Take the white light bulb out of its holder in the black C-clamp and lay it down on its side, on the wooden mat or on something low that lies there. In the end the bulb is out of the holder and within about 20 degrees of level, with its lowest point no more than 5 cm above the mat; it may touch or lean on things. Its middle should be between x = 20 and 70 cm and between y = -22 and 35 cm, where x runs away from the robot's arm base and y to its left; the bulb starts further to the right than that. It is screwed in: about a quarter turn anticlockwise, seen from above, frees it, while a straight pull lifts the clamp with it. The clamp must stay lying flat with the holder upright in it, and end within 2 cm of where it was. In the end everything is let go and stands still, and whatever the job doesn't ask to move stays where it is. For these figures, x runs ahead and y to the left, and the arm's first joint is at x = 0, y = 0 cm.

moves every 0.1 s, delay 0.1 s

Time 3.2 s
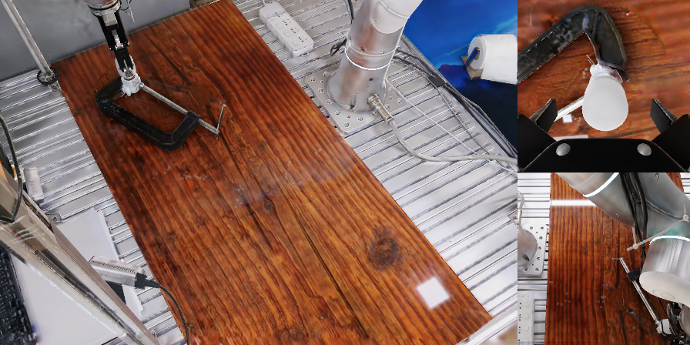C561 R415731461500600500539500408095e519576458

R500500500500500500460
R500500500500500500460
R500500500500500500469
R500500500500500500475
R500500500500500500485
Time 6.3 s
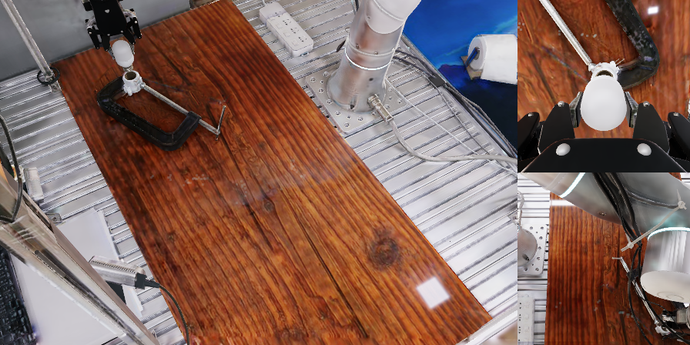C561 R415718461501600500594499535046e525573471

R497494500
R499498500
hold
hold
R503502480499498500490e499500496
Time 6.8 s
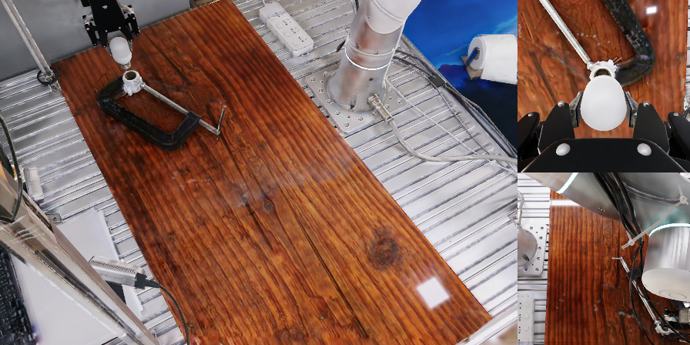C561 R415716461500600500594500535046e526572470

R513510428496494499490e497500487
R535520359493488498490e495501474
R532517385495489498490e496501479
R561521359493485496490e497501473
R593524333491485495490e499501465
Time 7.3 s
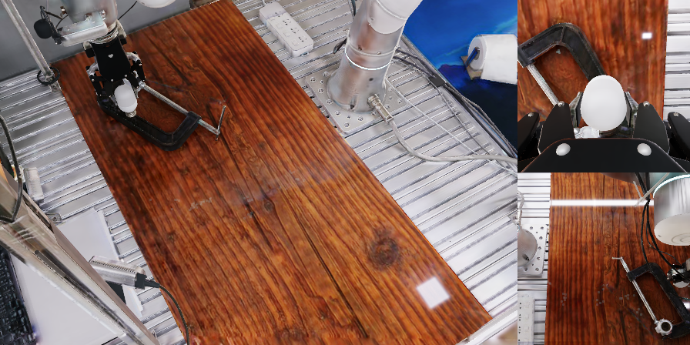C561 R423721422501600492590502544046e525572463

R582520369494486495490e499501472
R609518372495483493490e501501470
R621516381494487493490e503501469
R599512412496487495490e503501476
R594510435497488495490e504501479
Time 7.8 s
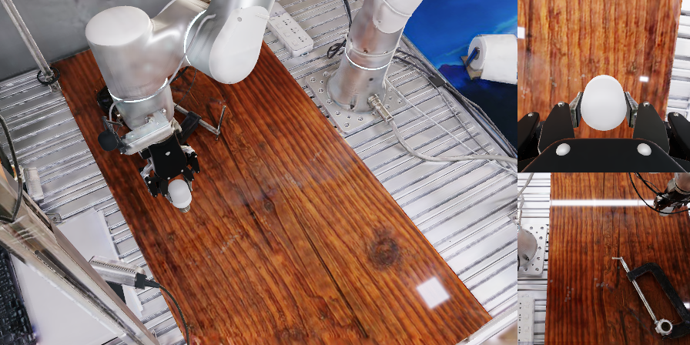C561 R466728360512598482579502561046e525573451

R564507459498494496490e503501485
R546505474499495497490e502501490
R518503491
R502502500
R501502501
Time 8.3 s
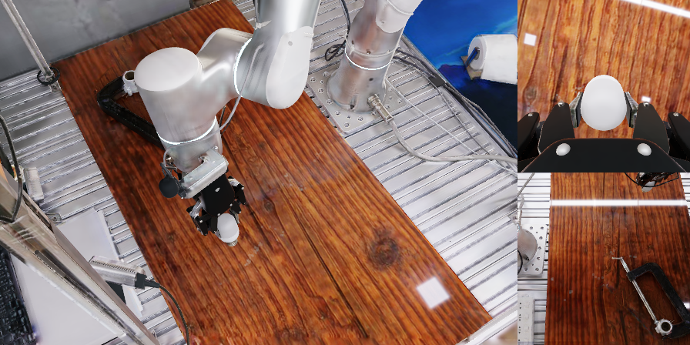C561 R487730345517596480574501567046e526573445

R501502501
R501502501
hold
hold
R500506500495500494490
R501511499488500489490
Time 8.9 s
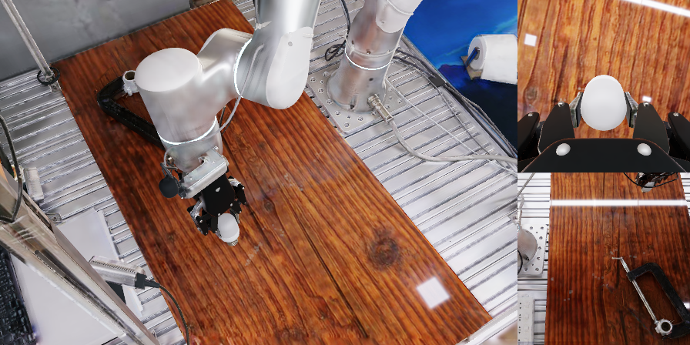C561 R488730345519596479574500567046e525574446

R496514501486501486490
R496514501485502486490
R497513498485502486490
R498513499486502486490
R497508499490501490490
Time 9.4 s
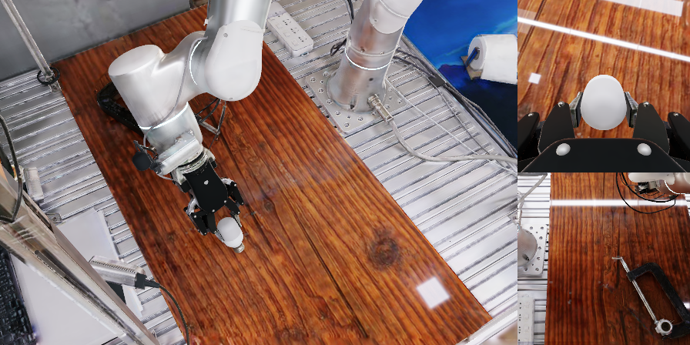C561 R489737345538582458574500568046e510584456

R496507498491501491490
R498506496489500491490
R498508497490501491490
R497508499491501491490
R498506498491500492490
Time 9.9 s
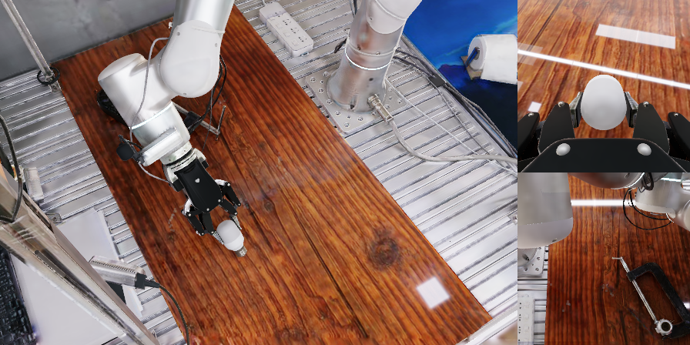C561 R489741345550568446574499567046e497597466

R496506498491501493490
R496506498492501494490
R497503499495501496490
R498502498495500496490
R499501498494500496490
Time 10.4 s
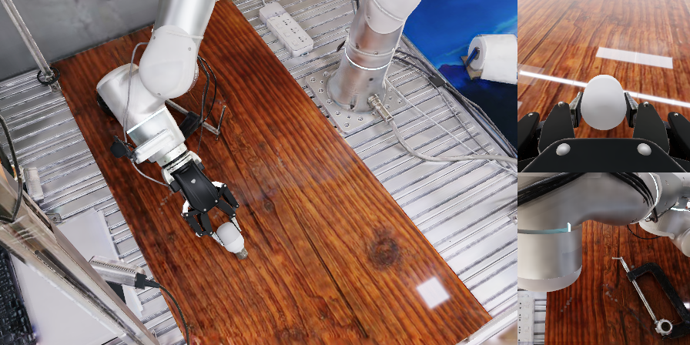C561 R489744345556556439574499567046e489609473

R497503498494500496490
R497504500495500496490
R497502498495500497490
R497502498495500497490
R498501499496500497490
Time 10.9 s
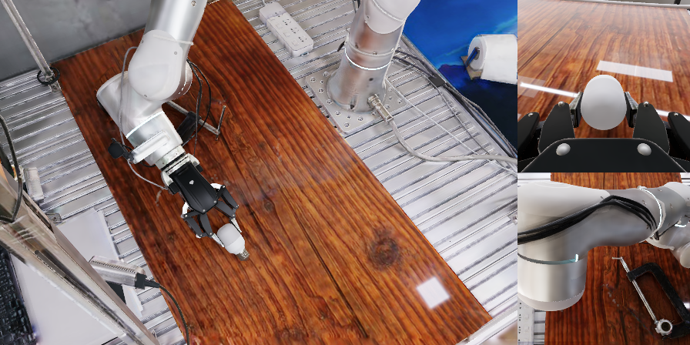C561 R489745344560547435574499567046e486617476

R497501499497501498490
R497501499496500498490
R498501499494500497490
R497502499493500496490
R497502500493501495490
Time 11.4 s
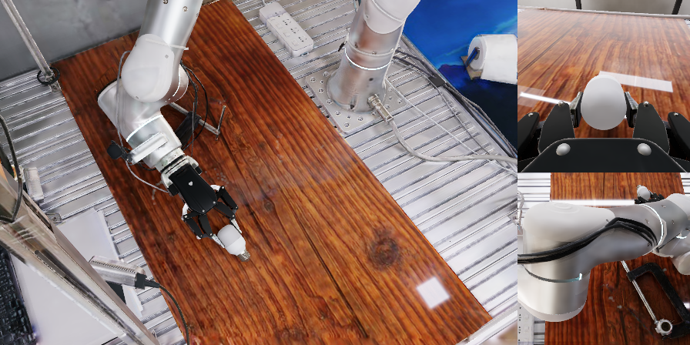C561 R489746344562540432574499567046e483624479

R496502499493501495490
R496501499495501496490
R496501499
R497501499
R497500499499499501530
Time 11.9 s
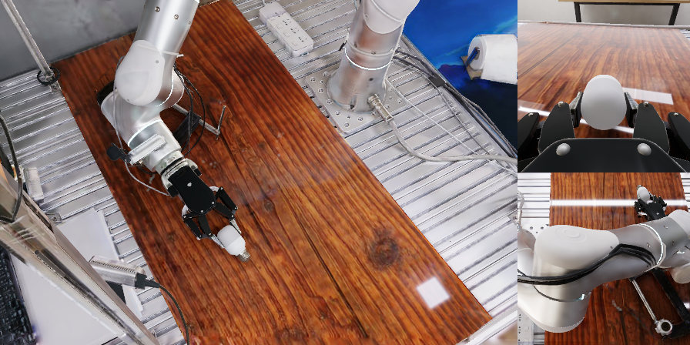C561 R489747344564531429575499567046e481633482

R498499499499499501530
R498498499499500501530
R499497500499500501518
R499497500499500501505
R499498500
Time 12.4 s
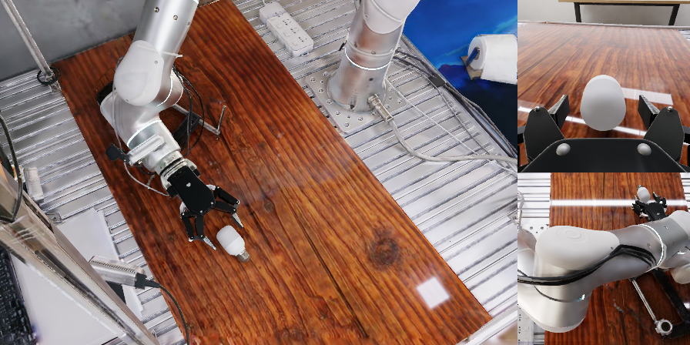C561 R489747344564531429575499567075e481633482

R499498499
R499498499
R499498500
hold
hold
R491472506e507483508
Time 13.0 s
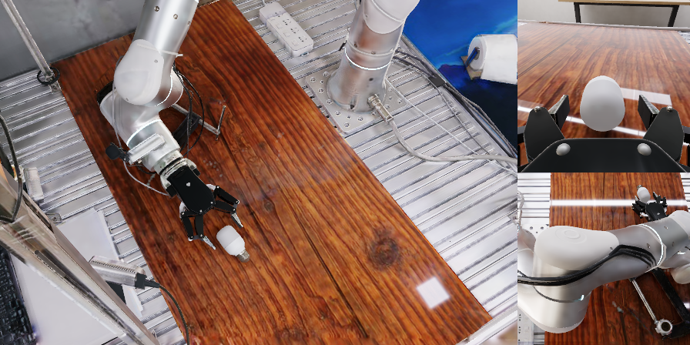C561 R488747344564531429575500567075e483630484

R479423519e522453524
R473407524e529443528
R476441516500501504500e521462518
R490481507
R501499502
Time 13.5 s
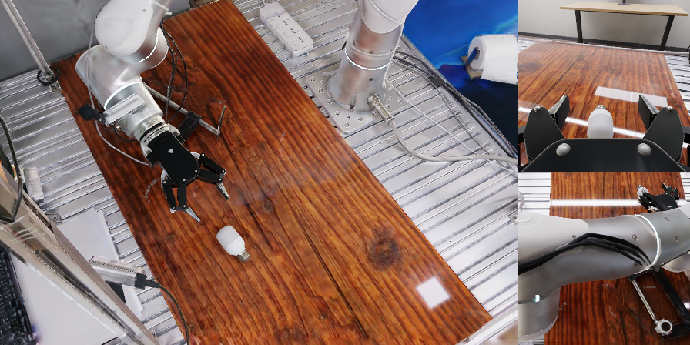C561 R481721351563531429574501567075e489617490

R503501501
hold
hold
hold
hold
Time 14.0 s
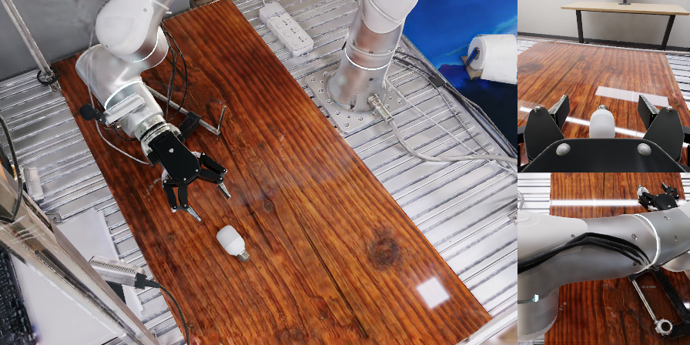C561 R482721351564531429574501567075e489617490

hold
hold
hold
hold
hold
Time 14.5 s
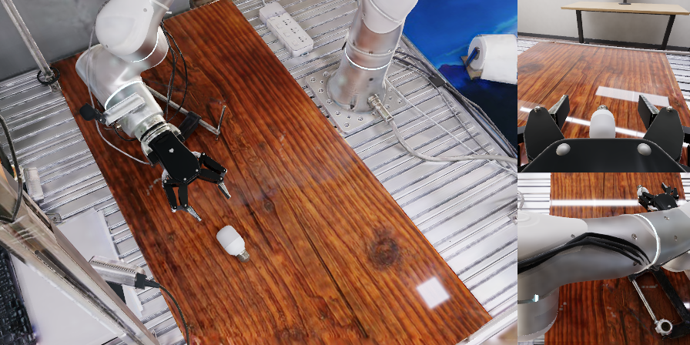C561 R482721351564531429574500567075e489617490

hold
hold
hold
hold
hold
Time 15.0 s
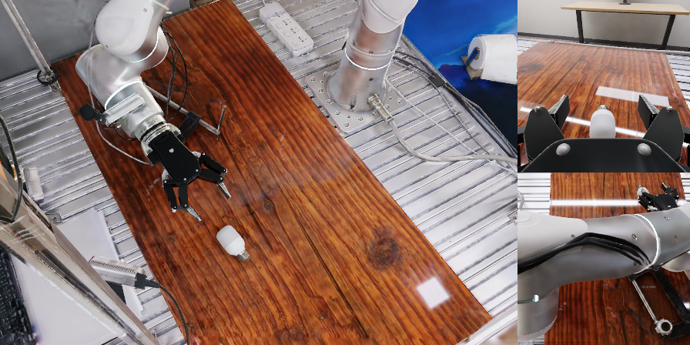C561 R482721351564531429574500567075e489617490

done
